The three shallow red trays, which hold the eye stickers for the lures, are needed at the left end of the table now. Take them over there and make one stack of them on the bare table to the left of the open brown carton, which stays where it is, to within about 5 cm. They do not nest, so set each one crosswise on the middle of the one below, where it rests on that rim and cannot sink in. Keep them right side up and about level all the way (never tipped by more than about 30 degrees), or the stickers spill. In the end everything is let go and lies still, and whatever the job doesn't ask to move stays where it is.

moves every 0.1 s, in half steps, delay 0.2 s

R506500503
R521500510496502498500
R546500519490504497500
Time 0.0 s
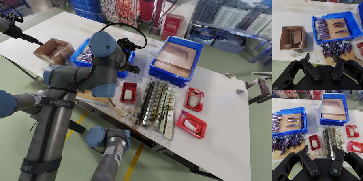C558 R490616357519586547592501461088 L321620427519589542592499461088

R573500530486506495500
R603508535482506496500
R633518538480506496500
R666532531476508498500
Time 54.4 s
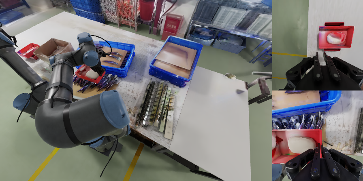C558 R429664388500600500593500462005 L187675493500600500538500592022

L514498505500502500500
L554490520500510500500
L615476538500520500500
L680460551502530500500
L736450553502540500500
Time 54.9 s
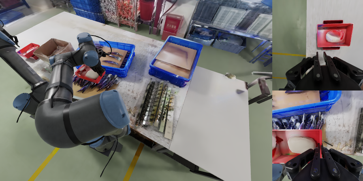C558 R429664388500600500593500462005 L196674497500600499543501590022

L785446544502548500500
L823442522500554500500
L715462504500536500500
L727460482500540500500
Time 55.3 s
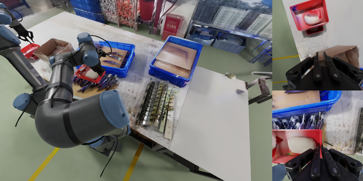C558 R429664388500600500593499462005 L245666505500600500567500575022

L770460452500548500500
L740464457502542500500
L729468429502542500500
L753470392502552500500
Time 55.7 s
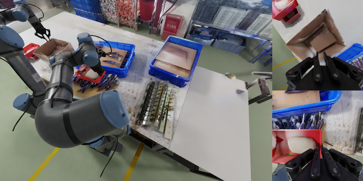C558 R429664388500600500593499462005 L291659498500600499585500553022

L724472401500546500500
L700476380502544500500
L705484347500548500500
L682484360502544500500
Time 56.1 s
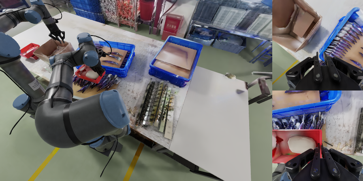C558 R429664388500600500593499462005 L326655482500600499595500531022

L650488357500542500500
L642494332500546500500
L673496269500560500500
L629500284502552500500
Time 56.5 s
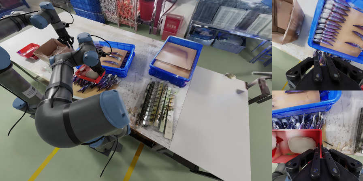C558 R429664388500600500593499462005 L361653451500600499600500499022

L594504311502546500500
L565506344502538500500
L540506386500528500500
L521502430500516500500
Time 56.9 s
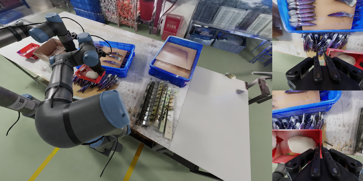C558 R429664388500600500593499462005 L381654415500600500595500468022

L507500469500506500500
L501498492
hold
hold
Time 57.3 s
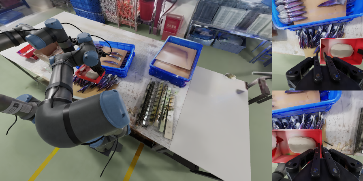C558 R429664388500600500593499462005 L384654406500600500593500462022

hold
R500490500
R500480502
R500470504
R500470504
R500470502
R502470502
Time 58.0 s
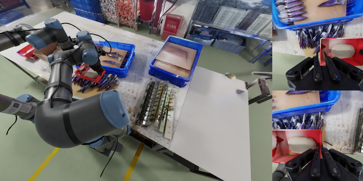C558 R429660388501600499593499462005 L384654406500600500593500462022

R502470502
R502470500
R500470500
R500470500
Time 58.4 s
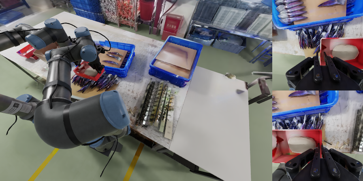C558 R429656388501600499593499462005 L384654406500600500593500462022

R500480502
R500490500
R500496500
hold
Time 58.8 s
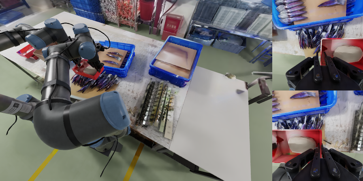C558 R429652388501600500593499462005 L384654406500600500593500462022

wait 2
L500500500500500500478
L500498500500500500478
L500498500500500500478
L498500500500500500492
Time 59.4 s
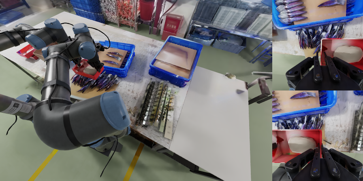C558 R429652388500600500593500462005 L384654406500600500593500462008

L498500500500500500495
L498500500500500500495
L498502500500500500495
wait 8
R502500500500502500517
R502498500500502500517
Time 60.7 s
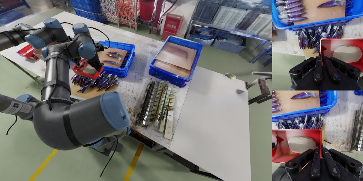C558 R429652388500600500593500462005 L384654406501600500592499462005

R502488500500500500517
R502478500500500500505
R502470500
R502470500
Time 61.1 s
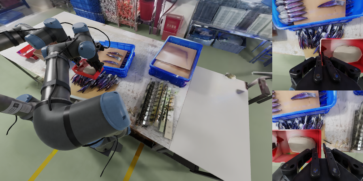C558 R429650388500600500593500462022 L384654407500600500593500462005

R500470500
R500472500
R500472500
R500472500
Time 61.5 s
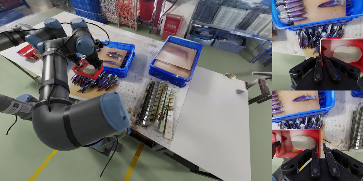C558 R429644388500600500592500462022 L384654406500600500593500462005

R500482500
R500492500
hold
hold
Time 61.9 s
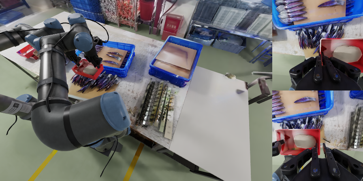C558 R429641388500600500592500462022 L384654406500600500593500462005

L499500506500498500495
L496496522500490500495
L489494547500478500495
L482488575500464500495
L472488598500454500495
L459486618500442500495
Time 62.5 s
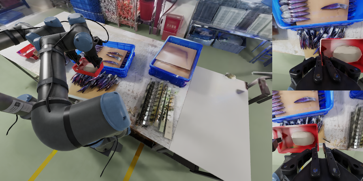C558 R429641388500600500592500462022 L382653413500600500596500473005

L443486639500434500495
L427486655500424500495
L408488665500418500495
L387490673500410500495
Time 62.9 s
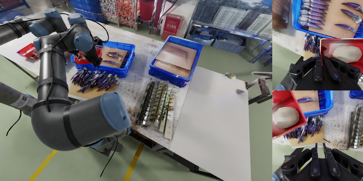C558 R429641388500600500592500462022 L372650437500600500599500513005

L363494677500406500495
L341498676500402500495
L317504672500398500495
L296506660500396500495
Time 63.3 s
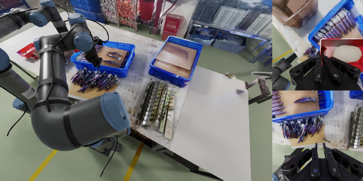C558 R429641388500600500592500462022 L349649469500600500575500566005

L275512647500396500495
L261516630500396500495
L251524609498398500495
L244526586498400500495
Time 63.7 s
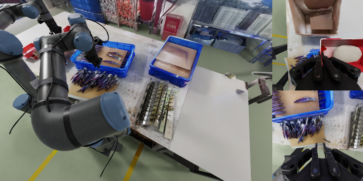C558 R429641388500600500592500462022 L309651497500600500518500598005

L242530565500404500495
L246532544500406500495
L256534525500412500495
L270534508500418500495
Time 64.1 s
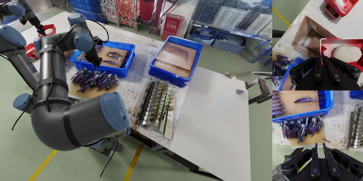C558 R429641388500600500592500462022 L262655510500600500456500590005

L289532494500426500495
L315530485500436500495
L341528479500446500495
L374524479500456500495
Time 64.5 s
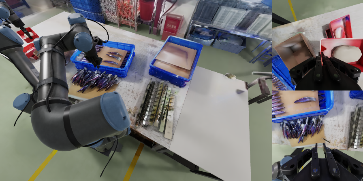C558 R429641388500600500592500462022 L222661510500600500419500559005

L408518480500468500495
L445512488500480500495
L476506496500492500495
L492502501
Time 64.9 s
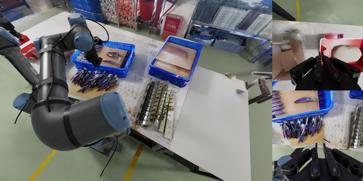C558 R429641388500600500592500462022 L203664506500600500408500539005

hold
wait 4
L504546517
L516626544
L525660553
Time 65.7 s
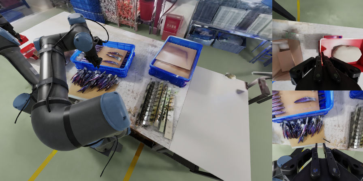C558 R429641388500600500592500462022 L202666506500600500408500538005

L519606532
L507532509
hold
hold
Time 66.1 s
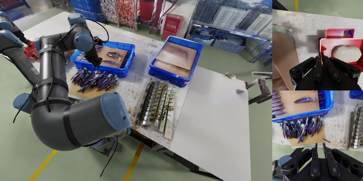C558 R429641388500600500592500462022 L205686513500600500408500538005

hold
L502508500
L502516500
L502520500
L502518500
L502516500
L500514502
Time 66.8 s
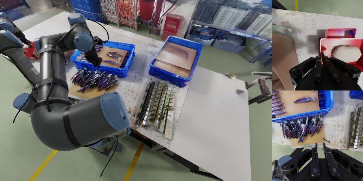C558 R429641388500600500592500462022 L205688513500600500408500538005

L500512502500500500517
L502508500500500500517
L502504500500500500517
L502502500500500500508
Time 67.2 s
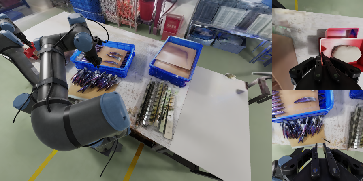C558 R429641388500600500592500462022 L205690513500600500408500538014

L500490502
L500482502
L502472500
L502468500
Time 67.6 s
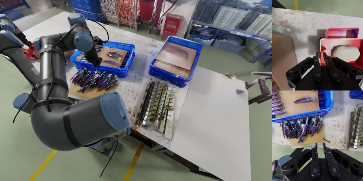C558 R429641388500600500592500462022 L205690513500600499408500538022

L502464500
L500464502
L500466502
L500466502
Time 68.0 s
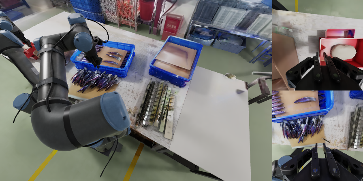C558 R429641388500600500592500462022 L205685513500600499408500538022

L500466500
L500464500
L500466500
L500466502
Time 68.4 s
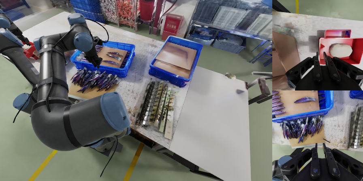C558 R429641388500600500592500462022 L205679513500600499408500538022

L500476502
L500486502
hold
hold
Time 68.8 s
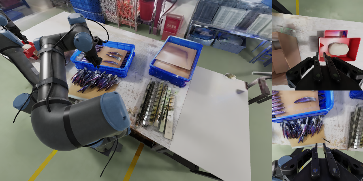C558 R429641388500600500592500462022 L205675513500600500408500538022

hold
hold
hold
hold
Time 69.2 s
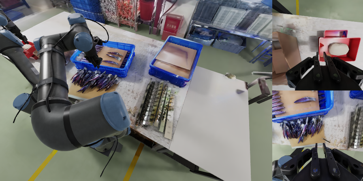C558 R429641388500600500592500462022 L205675513500600500408500538022

hold
hold
hold
hold
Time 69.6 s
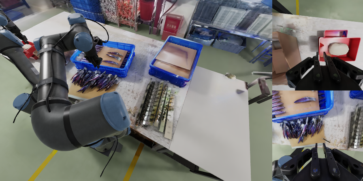C558 R429641388500600500592500462022 L205675513500600500408500538022

hold
hold
hold
hold
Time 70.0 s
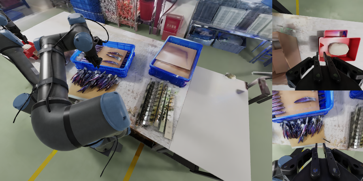C558 R429641388500600500592500462022 L205675513500600500408500538022

done
